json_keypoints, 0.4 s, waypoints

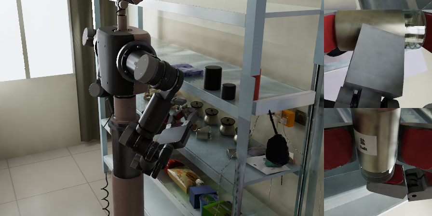R 330 11 212, 68 64 36, -54 77 -35, 9. L 323 -7 210, 52 -75 41, -31 29 91, 67. Base. Camera -511 -1554 869, 38 86 -34, 91 -41 0
{"right": {"points": [248.2, -66.1, 168.8, 337.5, -0.4, 216.9, 322.0, 21.6, 206.9]}, "left": {"points": [260.6, 82.8, 160.7, 310.1, 5.9, 249.7, 336.7, -19.2, 170.7]}, "base": [0.0, 0.0, 0.000]}

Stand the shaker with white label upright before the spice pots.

{"right": {"points": [250.5, -64.0, 169.3, 337.5, 4.9, 216.0, 326.8, 20.3, 209.0]}, "left": {"points": [264.2, 85.6, 160.3, 321.7, 2.0, 226.6, 332.8, -8.2, 195.0]}, "base": [0.0, 0.1, 0.000]}
